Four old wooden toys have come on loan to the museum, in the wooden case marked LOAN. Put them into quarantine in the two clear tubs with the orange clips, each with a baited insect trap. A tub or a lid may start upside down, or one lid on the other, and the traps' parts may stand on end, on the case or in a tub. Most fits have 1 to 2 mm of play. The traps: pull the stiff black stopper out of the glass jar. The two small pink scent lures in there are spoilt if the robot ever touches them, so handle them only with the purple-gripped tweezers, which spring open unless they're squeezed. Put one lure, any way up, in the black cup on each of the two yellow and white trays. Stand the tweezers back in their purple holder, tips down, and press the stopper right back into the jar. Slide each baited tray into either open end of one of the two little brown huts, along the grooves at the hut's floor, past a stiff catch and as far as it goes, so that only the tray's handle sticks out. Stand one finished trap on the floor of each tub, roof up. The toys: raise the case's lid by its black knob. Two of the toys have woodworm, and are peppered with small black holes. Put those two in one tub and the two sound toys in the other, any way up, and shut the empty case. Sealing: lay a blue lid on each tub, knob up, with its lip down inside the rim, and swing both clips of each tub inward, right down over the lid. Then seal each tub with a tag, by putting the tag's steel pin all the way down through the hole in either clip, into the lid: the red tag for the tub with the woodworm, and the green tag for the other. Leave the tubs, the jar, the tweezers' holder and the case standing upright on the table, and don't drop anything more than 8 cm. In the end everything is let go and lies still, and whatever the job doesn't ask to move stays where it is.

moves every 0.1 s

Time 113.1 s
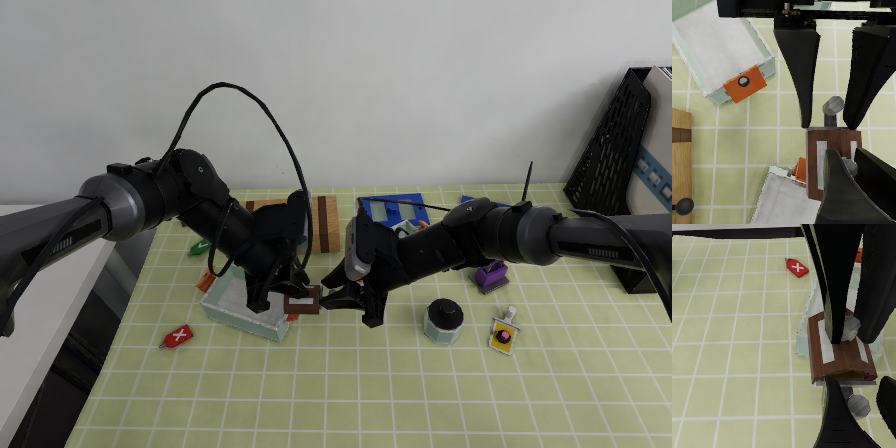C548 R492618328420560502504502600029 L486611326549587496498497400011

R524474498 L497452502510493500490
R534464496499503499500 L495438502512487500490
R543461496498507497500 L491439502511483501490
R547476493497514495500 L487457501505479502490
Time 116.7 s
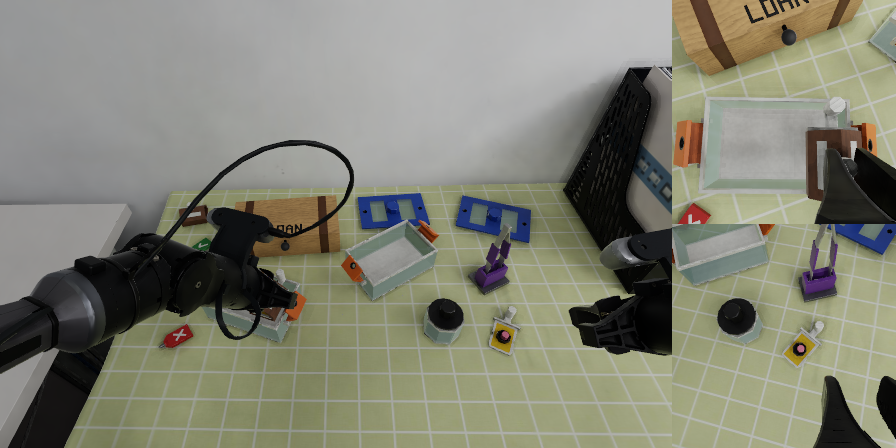C548 R573603309485582555598504520029 L472616330521586546594496465011

R520500498501508497500 L497505502502502503490
R518500498501507497500 L496505502501502503490
R517500498501507497500 L496505501501502503490
R517500498500507496500 L497503501
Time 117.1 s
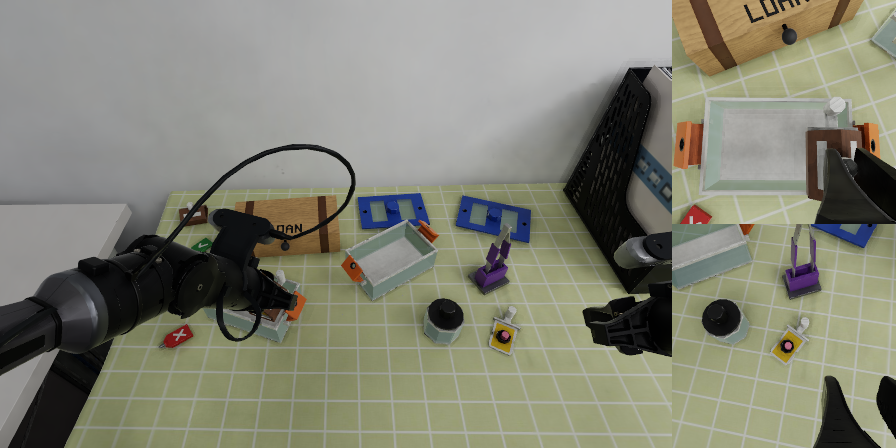C548 R576603308490583555599503514029 L472617330520586546593498464011

R517501498500507496500 L497502501
R515500499501506497500 L498501501
R511499500502504497500
R509499501502502498500
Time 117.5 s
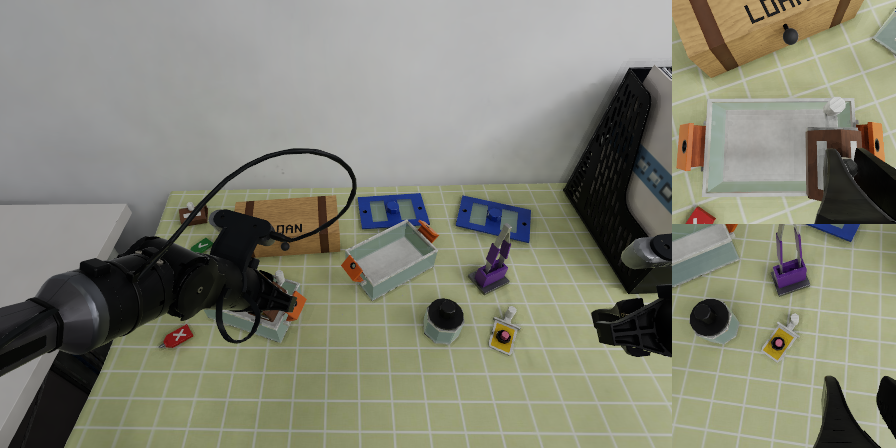C548 R578603308493584554600502509029 L472617330519586546593499463011

R508499501502502498500
R507500500
R506500500
R505500501
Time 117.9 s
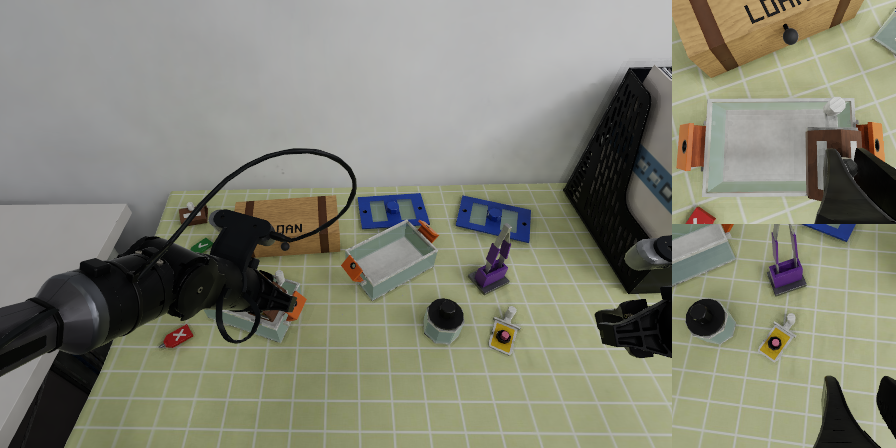C548 R579603307494584555600501509029 L472617330519586546593499463011

R504499502
R502499502
R501499502
hold
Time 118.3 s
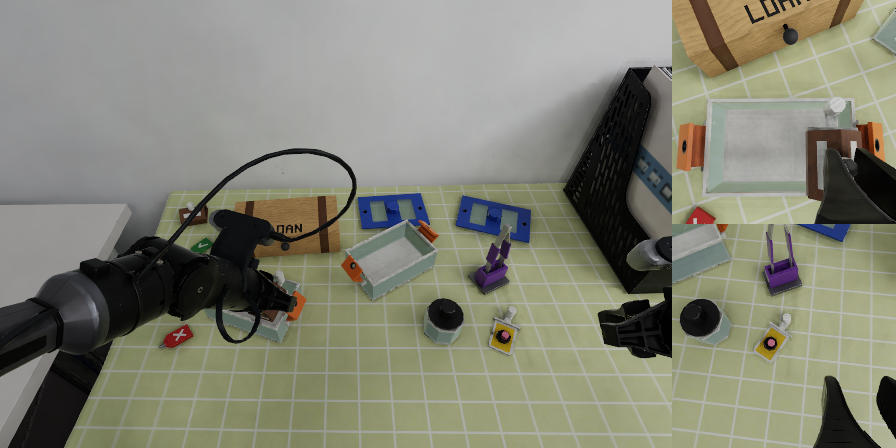C548 R580603307495583555600500508029 L472617330519586546593499463011

hold
hold
hold
hold
L500502501501499499490
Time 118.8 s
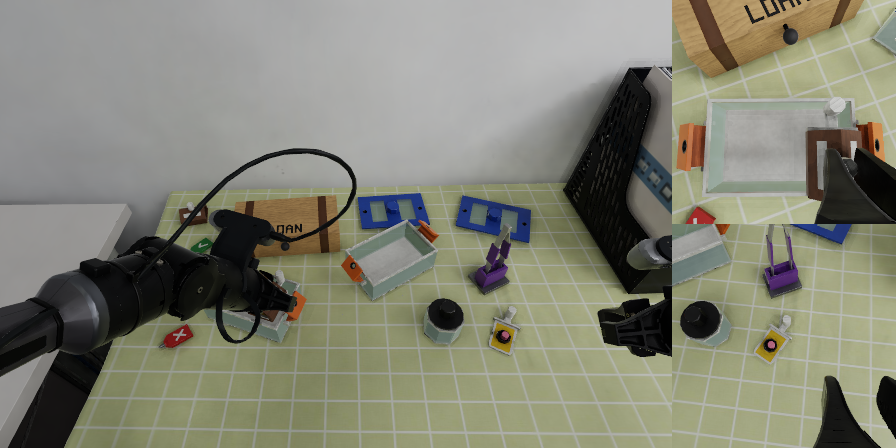C548 R580603308495583556600500508029 L472617330520586547593499463011

L500504501
L500504501
L500502501
hold
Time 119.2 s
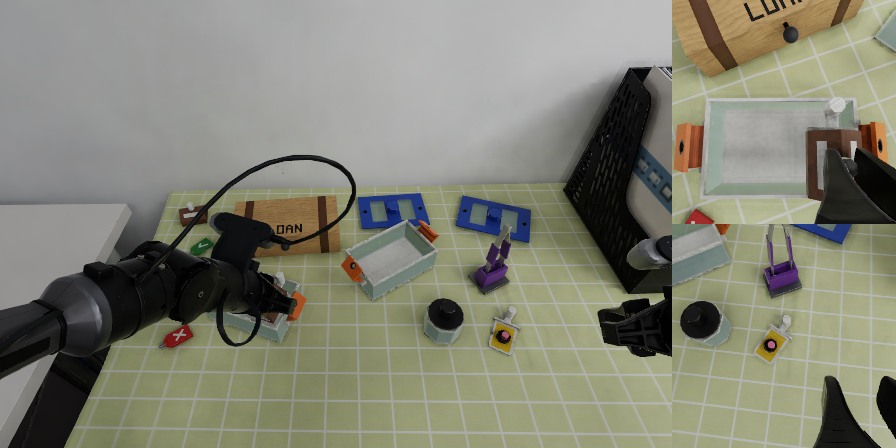C548 R580603308495583556600500508029 L472618330520586547593499463011

hold
hold
L499503501
L499506500
